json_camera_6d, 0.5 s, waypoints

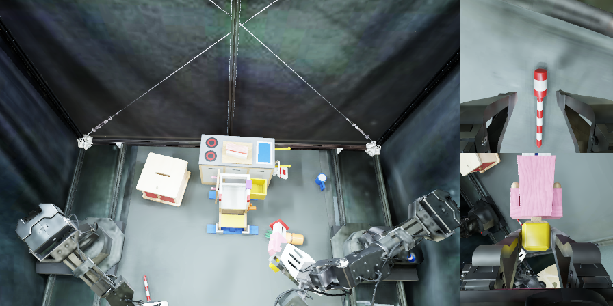R 120 286 863, -53 20 82, 67 69 27, 32. L -252 515 1067, -1 47 88, -95 26 -15, 44. Camera 1245, 2 -44 -90
{"right": {"position": [0.120, 0.286, 0.863], "rotation": [0.516, -0.696, 0.499, 0.671, 0.691, 0.269], "gripper": 0.032}, "left": {"position": [-0.252, 0.515, 1.067], "rotation": [0.302, 0.844, -0.444, -0.953, 0.264, -0.146], "gripper": 0.044}}

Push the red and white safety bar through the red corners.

{"right": {"position": [0.120, 0.286, 0.863], "rotation": [0.517, -0.695, 0.500, 0.670, 0.692, 0.270], "gripper": 0.000}, "left": {"position": [-0.254, 0.521, 1.070], "rotation": [0.293, 0.847, -0.443, -0.956, 0.254, -0.148], "gripper": 0.044}}
